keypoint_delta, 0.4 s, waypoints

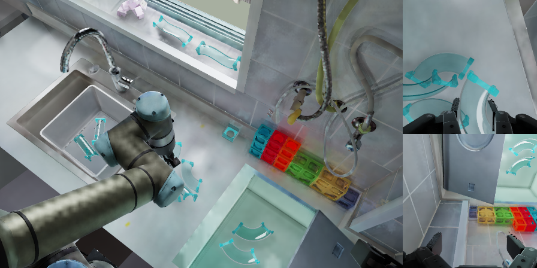R 316 527 40, 30 87 38, -82 3 57, 88. L -111 873 376, 1 100 0, -61 0 79, 40. Camera 1156, 0 88 47, 100 0 0

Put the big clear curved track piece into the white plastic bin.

L507486496523500470475501532
